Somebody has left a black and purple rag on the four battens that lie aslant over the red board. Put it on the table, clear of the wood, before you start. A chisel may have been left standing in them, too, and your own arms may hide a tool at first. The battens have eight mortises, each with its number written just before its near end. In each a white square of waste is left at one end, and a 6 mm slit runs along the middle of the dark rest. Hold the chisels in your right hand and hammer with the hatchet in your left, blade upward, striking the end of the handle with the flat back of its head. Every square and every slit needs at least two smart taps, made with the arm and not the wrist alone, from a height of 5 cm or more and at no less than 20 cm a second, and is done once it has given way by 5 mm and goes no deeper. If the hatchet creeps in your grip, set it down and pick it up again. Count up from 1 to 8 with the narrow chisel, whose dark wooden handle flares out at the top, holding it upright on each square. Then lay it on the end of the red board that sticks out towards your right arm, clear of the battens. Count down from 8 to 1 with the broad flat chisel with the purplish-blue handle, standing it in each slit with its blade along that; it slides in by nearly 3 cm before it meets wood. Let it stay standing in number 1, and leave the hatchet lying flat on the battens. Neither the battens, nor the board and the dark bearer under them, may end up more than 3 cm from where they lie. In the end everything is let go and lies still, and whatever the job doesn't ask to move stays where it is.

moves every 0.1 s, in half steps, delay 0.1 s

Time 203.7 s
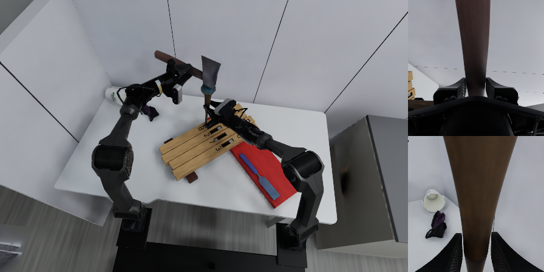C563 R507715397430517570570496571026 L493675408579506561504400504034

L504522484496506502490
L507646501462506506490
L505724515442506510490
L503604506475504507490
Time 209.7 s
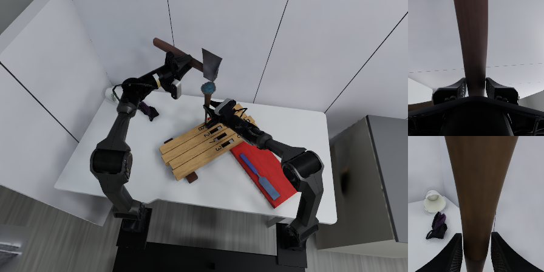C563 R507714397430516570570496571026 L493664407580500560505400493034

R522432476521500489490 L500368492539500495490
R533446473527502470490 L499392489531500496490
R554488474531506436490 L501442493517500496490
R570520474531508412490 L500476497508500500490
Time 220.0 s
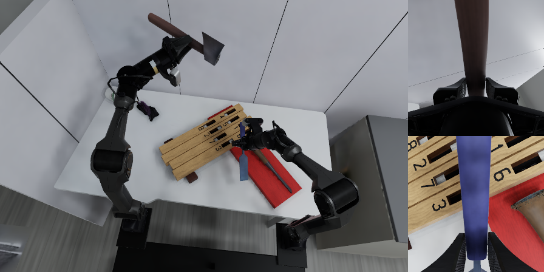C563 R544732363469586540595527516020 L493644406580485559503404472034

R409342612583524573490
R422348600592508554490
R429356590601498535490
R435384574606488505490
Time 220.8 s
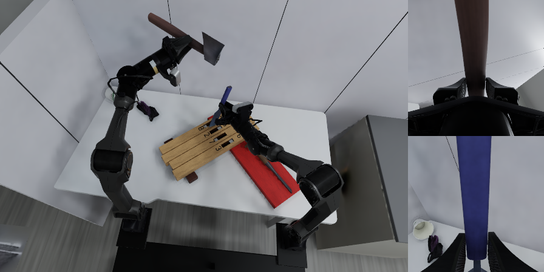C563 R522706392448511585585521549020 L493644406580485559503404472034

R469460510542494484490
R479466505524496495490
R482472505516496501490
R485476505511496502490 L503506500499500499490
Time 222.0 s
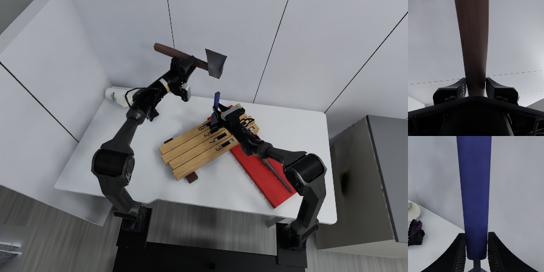C563 R517717395446510583584500555020 L496671409569494572500400491034

R489462506510498507490 L513512477503502500490
R492456506512500508490 L516480474511508497490
R492458503512500508490 L517464472514512497490
R492458503512500508490 L519460474517514496490
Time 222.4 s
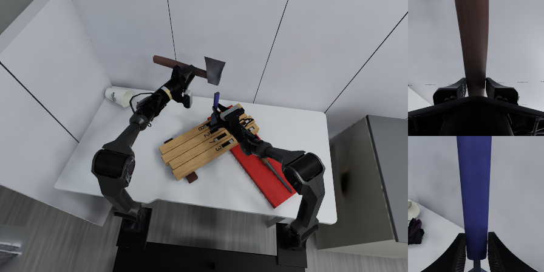C563 R517718396446511583584500555020 L495680409564500577502400498034

R492456503512500508490 L520464475515514498490
R493462502510498507490 L520466475515514498490
R494472500507498504490 L520466475514514497490
R496482499 L519468477513514498490
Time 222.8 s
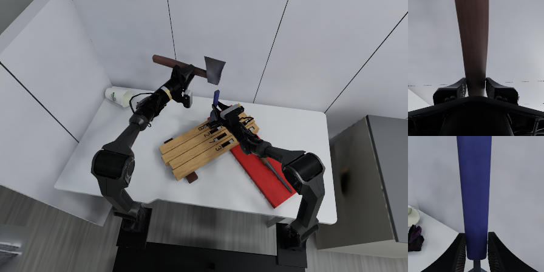C563 R516715397445507584584500555020 L495679409564499576502400497034

R497488497 L518474481511512497490
R497492497 L512482487507508498490
R499494499 L505490494
L500496500
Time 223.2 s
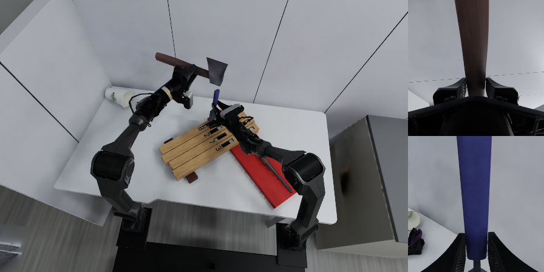C563 R516713397445505583584500555020 L497675406569494572501400492034

hold
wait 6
R502518504497502497490
R499536507494502497490 L500502500
R496546510493502496490 L499502499499498499490
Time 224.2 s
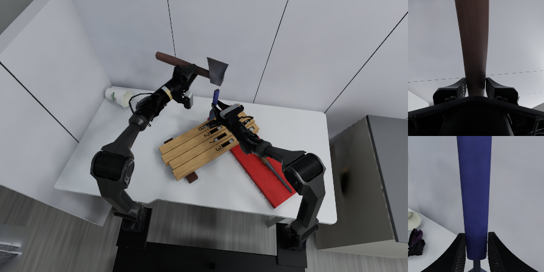C563 R516713397445505583583499555020 L497675406569494572501400491034

R496556513491502495490
R496554513491502495490 L500502497498498496490
R498550511493500493490 L501504496
R500540508494502495490 L501504496
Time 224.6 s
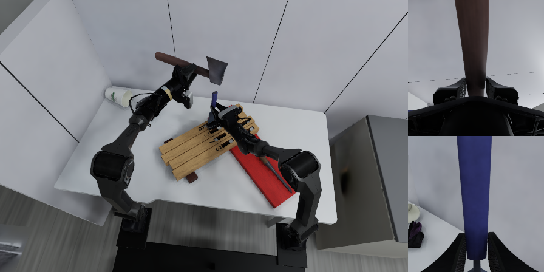C563 R515719398445509583583499555020 L497674406568493573499400491034

R502534507494502497490 L501506496
R503526506 L503558500487500505490
R503520506 L506610505473500508490
R503520506 L508666512461500510490
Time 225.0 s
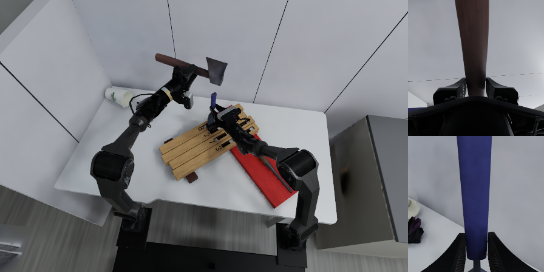C563 R514722398445510583583499555020 L497677405568495573499400494034

R503520506 L508704518452502513490
R503522506 L503600508478500507490
R503524506 L498474496507500501490
R502502504 L499384483533502500490
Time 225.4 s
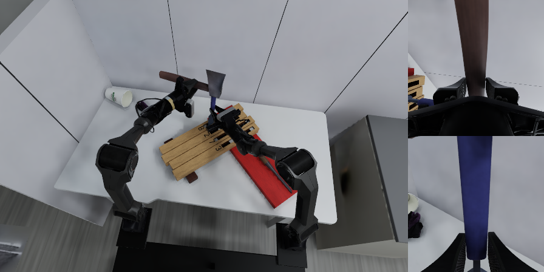C563 R514725398445513583583500555020 L497697407567510573501401513034

R504502504 L500330479544502494490
R504506504 L504418487522504496490
R503506503 L508532497494504503490
R503504503 L510652509466504510490
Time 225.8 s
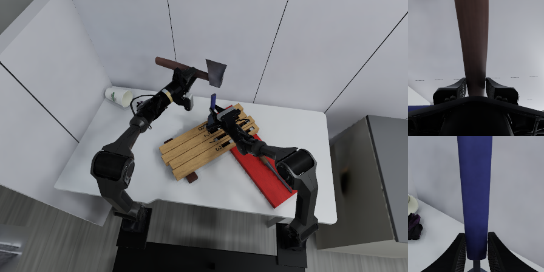C563 R514724399445512583583500555020 L497679406567496574499400496034

R503504503 L508728521448502515490
R503506503 L503620511474500511490
R503506503499502499490 L498474493507500501490
R501492501 L498372482537502501490
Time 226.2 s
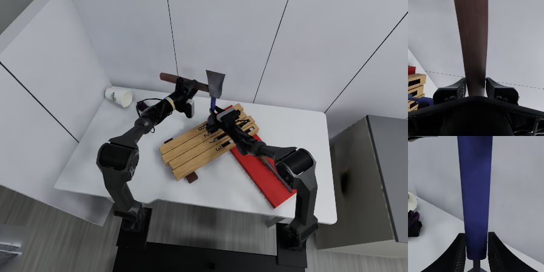C563 R514726399445513583583500555020 L497699407567511573500401515034

R501494501 L498320476548502495490
L504412487525504496490
L506528497497504503490
L509650511466504510490
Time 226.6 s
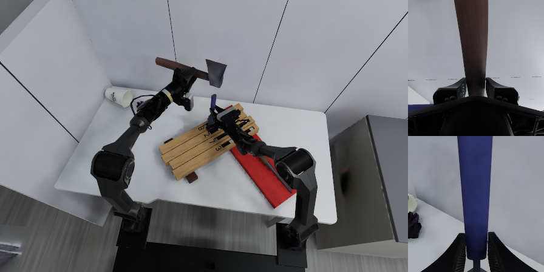C563 R514726399446513583584500555020 L497679405567496574498400496034

L508728521447502517490
R501494499 L502620510474500511490
R500492497 L498476493506500503490
R499486499 L498398485530502503490
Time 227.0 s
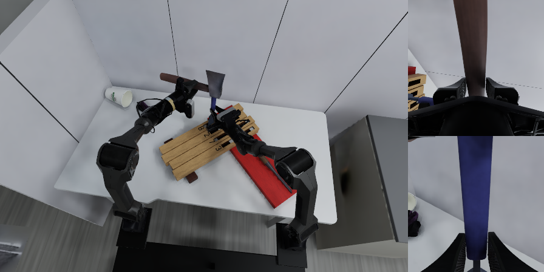C563 R515726399446513583584500554020 L497699407567511573500401515034

R499488499503498503490 L499374483535502500490
L502404486525504496490
L504448490515504498490
L505484494506504500490
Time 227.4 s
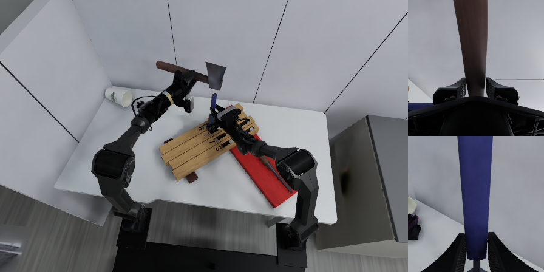C563 R515724399446512583584499554020 L497683406567500574500400500034

L504504498
L504504498
L504504498
L503504500
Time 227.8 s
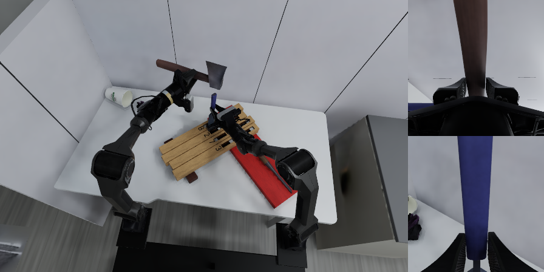C563 R515724399446512583584499555020 L497682406567499574500400498034

hold
hold
hold
R501486496501500501490 L499470499507500498490
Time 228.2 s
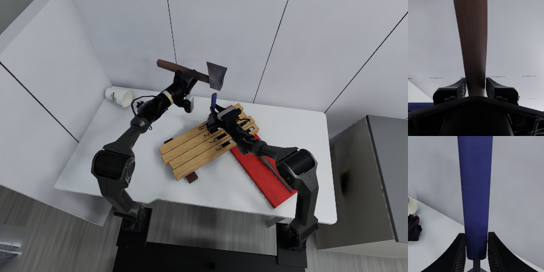C563 R515723399445511583583500555020 L497682405568499573501400498034

R502470491504500501490 L497440494514500497490
R506446484507500504490 L495416493521500495490
R509426481512500505490 L494400489524498492490
R509424478512500505490 L495422487520500493490
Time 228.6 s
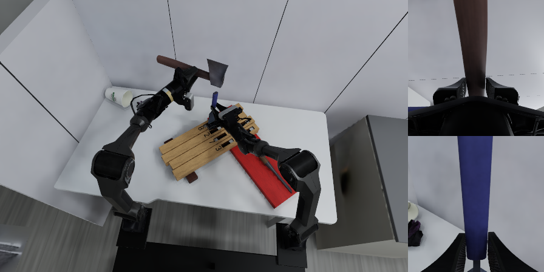C563 R515718398445508583584500555020 L498676406568494573500400493034

R508430480510500507490 L495450490511498497490
R520460464 L510476480506504497490
R532484450 L527490468503508500490
R546516431496500496490 L551508447499516501490
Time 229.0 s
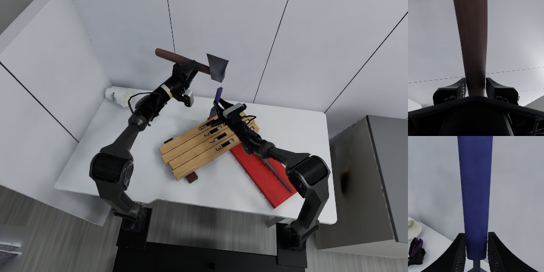C563 R518707394445500584584500555020 L498669404569488571497401486034

R556536421493500493490 L570522429494524503490
R549546431491500492490 L568534432493524505490
R539548446491500492490 L558540442490520505490
R526530472494500495490 L533528467494512503490
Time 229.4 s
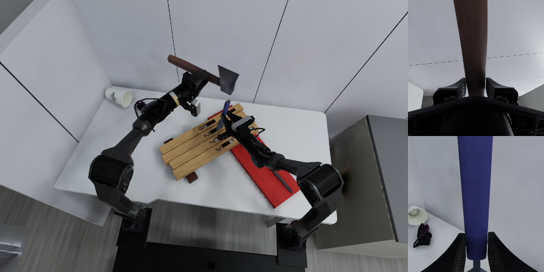C563 R526711382445504583583500555020 L509672394578491562497401489034

R514514488 L512514487
R507504498 L501502496
R506502500
R506504500
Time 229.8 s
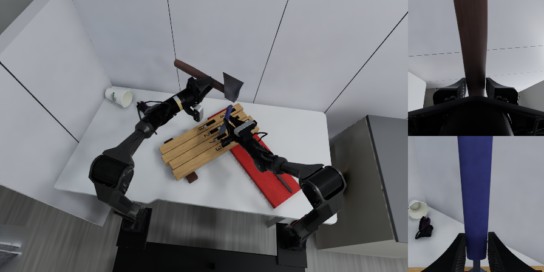C563 R527713379444506583583500556020 L512675391580493559498400490034

R504506498
R503506500
R503506500
R503504500
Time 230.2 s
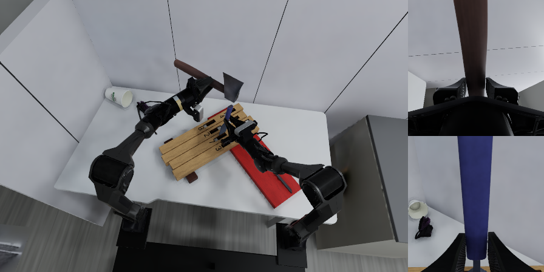C563 R528713379444506583583500556020 L512675391580493559498400491034

R500504500
R500504500
R500504500
hold
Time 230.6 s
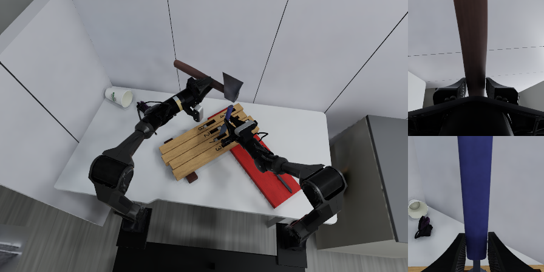C563 R528714379445506583583500556020 L511675391580493559498400491034

hold
hold
R499514504499502499490
R498526509497502497490
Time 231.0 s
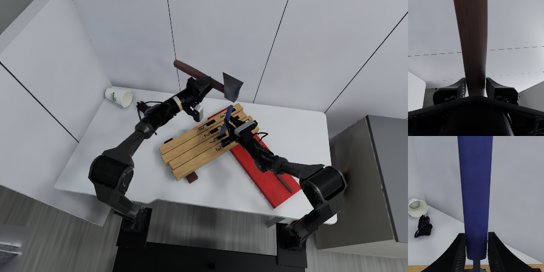C563 R528714379445507583583499556020 L511675391580493560498400491034

R496538510493500496490 L500500500499498501490
R494544513493500496490
R492540515493502496490
R492534515494500497490 L499500501501498501490
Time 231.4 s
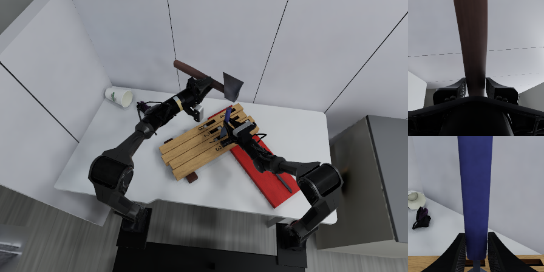C563 R528720380445512583583499555020 L511675391579494560499400491034

R494524513
R495520512
R498514509497500500490 L502552504489500506490
R497510506 L505606510476500511490
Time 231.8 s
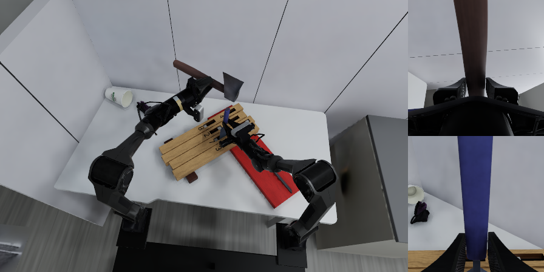C563 R527723381445514583583499555020 L511675391579494561499400491034

R496508504 L508664515463500517490
R496508504 L508702521453502519490
R496510504 L503594511478500509490
R497510506 L497468497507500498490
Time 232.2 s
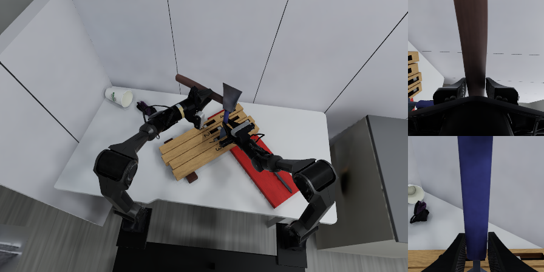C563 R527724381446515583583499555020 L512696393579509561504401510034

R496498504 L495380487535500494490
R496498504 L495328482546502488490
R496500504 L502416489522504493490
R497498503 L507528498496504502490
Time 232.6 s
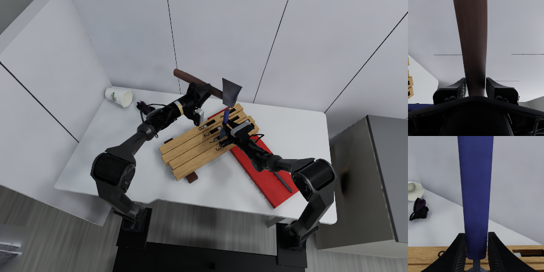C563 R527725381446515582583499555020 L511683392578501562502400498034

R497498503 L509650511467504513490
R497500503 L509726522450502522490
R497500503 L505614513475500512490
R497500503 L497466497508500500490
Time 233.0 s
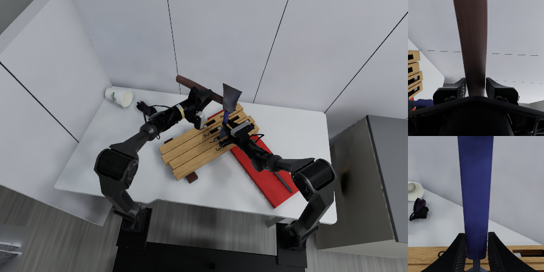C563 R527726382446516582583499555020 L512697393579510561503401512034

R496494502 L494370486540502498490
R496494502 L493318480550502489490
R497494503 L499408489525504493490
R499494501 L504526498497504503490
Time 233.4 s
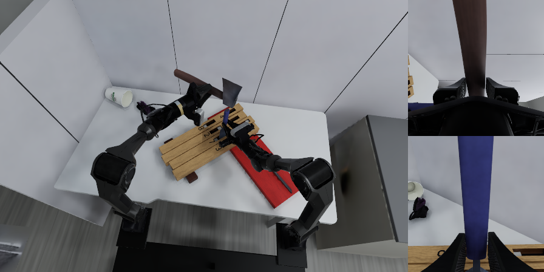C563 R527726382446515582583499555020 L511683392578501562502400499034

R499496501 L508648512467504513490
R499496501 L508726524449500524490
R500492500 L502614513475500512490
R500488497 L494468497508500500490
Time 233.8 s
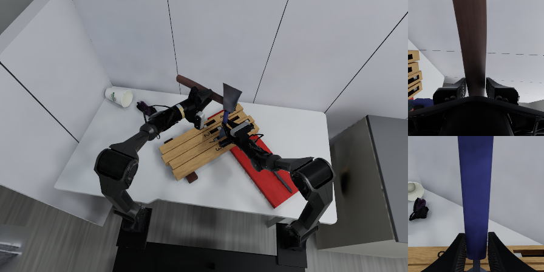C563 R527726382445515582583500555020 L512697393579510560504401512034

R501486499 L495396487533502500490
R503488497 L497372486538502494490
R503494497 L498402490527502492490
R503494497 L500446494515502495490
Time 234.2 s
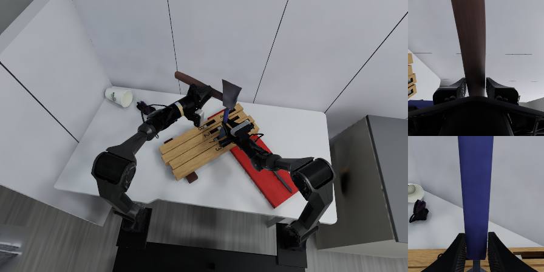C563 R527725382445514583583500555020 L511687392579503562503400502034

R503494497 L501482499507502498490
R503494497
R503498497
R503502497
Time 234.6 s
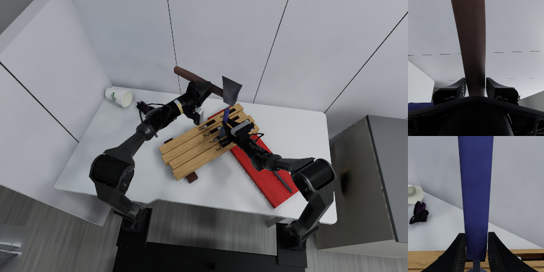C563 R527724382445514583583500555020 L511682392579500562502400497034

R501504499
R501506499
R501508499
R501506499
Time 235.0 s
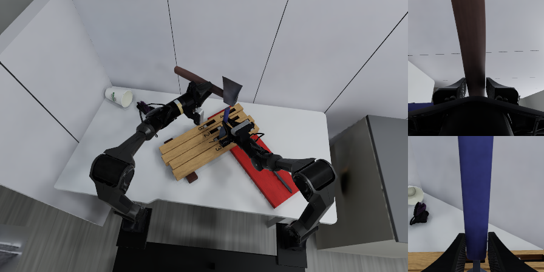C563 R527723382445513583583500555020 L511683392579500561502400497034

R501506499
R501506499
R501504499
R501504499
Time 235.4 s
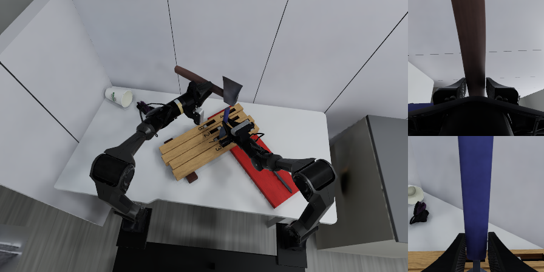C563 R527724382445514583583500555020 L511682392579499561501400496034

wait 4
R501484496504500501490 L500472497506500497490
R502468491507500504490 L498442493513500495490
R508444483510500507490 L497420492518500492490
R509424478516500509490 L495404487522500491490
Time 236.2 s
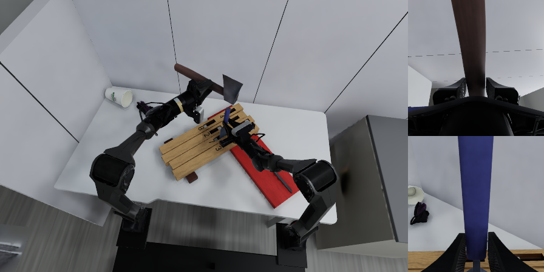C563 R528722381445513583584500555020 L512678392579496561500400493034

R509420478516500509490 L495428487515500492490
R508426480516500509490 L495458490508500497490
R526450489513500504490 L520484502501504499490
R542472498510500501490 L544498514496508502490
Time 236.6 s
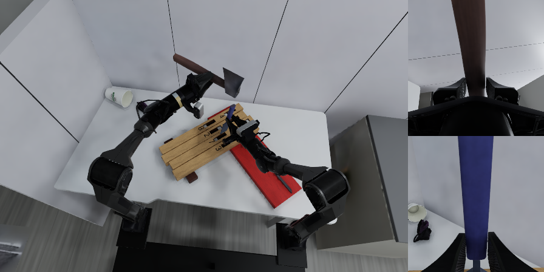C563 R530710378445504584584500555020 L512668391579488559497401484034

R573488509508500497490 L582500523493514502490
R593492514507498495490 L609504529490518502490
R600506521503498494490 L622522533489518503490
R596520525498496493490 L623536534486516506490
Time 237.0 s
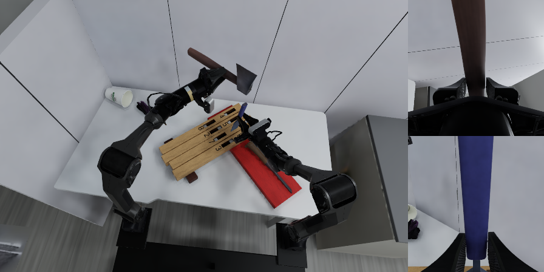C563 R543709380447503585584496553020 L525666395585488552495401485034

R575530525494496495490 L599546531486510506490
R555538523491496498490 L572548528485504508490
R528526517494496500490 L536530520490498505490
R509508511 L510508512494494503490
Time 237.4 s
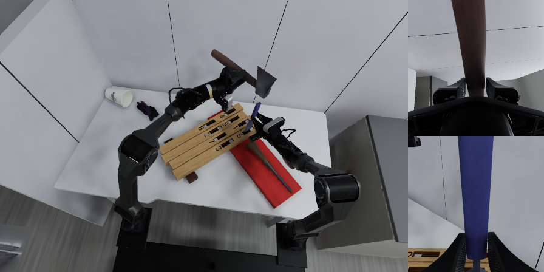C563 R556714383446508584584495554020 L542675399590494543497400491034

R502494507 L496492507497494500490
R499492507 L493482505499494499490
R499494507 L494482503499494499490
R499494507 L494484503499494499490
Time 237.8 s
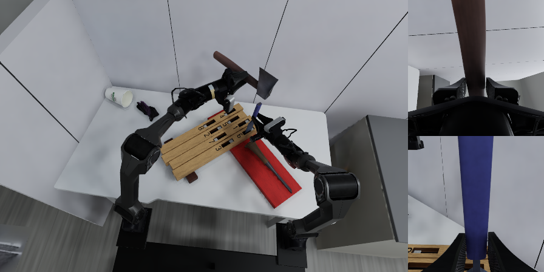C563 R556715384445509583583495555020 L543677400590495544498400493034

R500496506 L494488503
R500496503 L496488502
L497490497
L500492497
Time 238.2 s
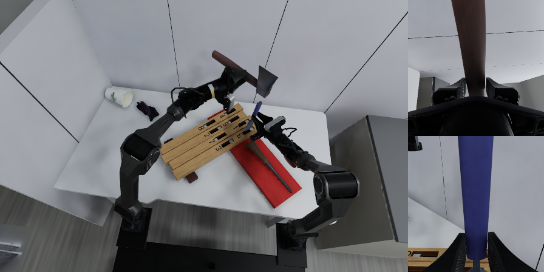C563 R556714385445508583583495555020 L543676400589496546499400493034

L501496496
hold
hold
hold
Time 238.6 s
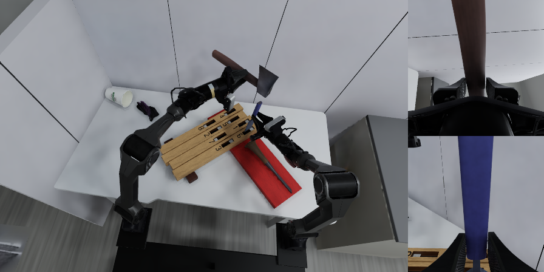C563 R556714385445508583583496555020 L543675400589495546498400493034

hold
R502514504496502499490
R502526510493502499490 L500504503500500503490
R501538514491502498490
R501544514489500498490 L499502501502498504490
R501540514490500499490
R501538511491502498490 L500500503
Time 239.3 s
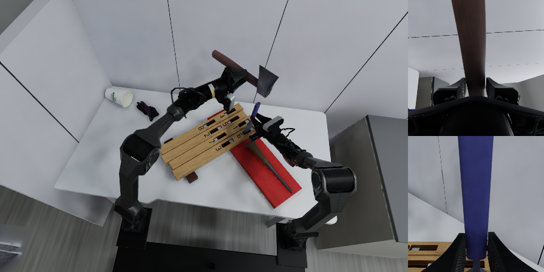C563 R556720386445511583583498556020 L543675400589496546499400493034

R502530510493502499490
R502522507
R502510504 L503550503493500507490
L506604508482500514490
